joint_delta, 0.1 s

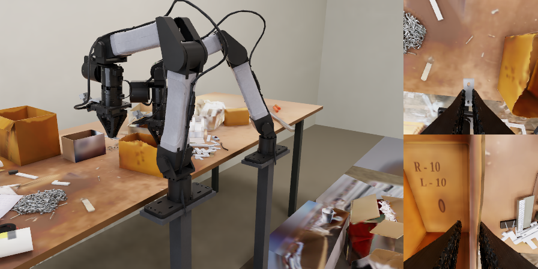R joints 45 114 88 -64 0 34, 264 33 73, 0 -1 -100, 17 -99 1, 26. L joints 3 81 69 -74 -1 -7, 249 248 158, 8 2 -100, 17 -99 -1, 12. Camera -580 854 454, 60 -74 -29, -78 -63 0

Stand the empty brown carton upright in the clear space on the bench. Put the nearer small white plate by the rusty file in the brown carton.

R498487544441501518507 L462505494505496461495
